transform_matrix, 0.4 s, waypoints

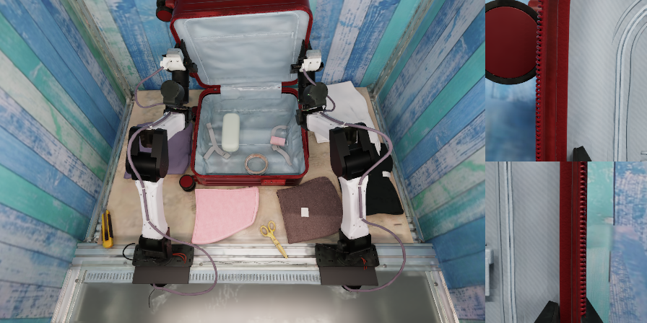R 596 -171 382, 80 4 60, 0 -100 7, 10. L 600 235 387, 82 -4 57, -9 -99 6, 10. Camera -170 18 947, 50 2 -87, 0 -100 -2
right matrix: -0.597 -0.003 0.802 0.596 0.058 -0.998 0.040 -0.171 0.800 0.071 0.596 0.382; gripper: 0.010
left matrix: -0.564 -0.089 0.821 0.600 0.096 -0.994 -0.041 0.235 0.820 0.056 0.569 0.387; gripper: 0.010

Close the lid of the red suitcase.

right matrix: -0.475 -0.046 0.879 0.567 0.117 -0.993 0.011 -0.167 0.872 0.108 0.477 0.323; gripper: 0.005
left matrix: -0.479 -0.058 0.876 0.572 0.068 -0.997 -0.028 0.234 0.875 0.046 0.481 0.327; gripper: 0.005
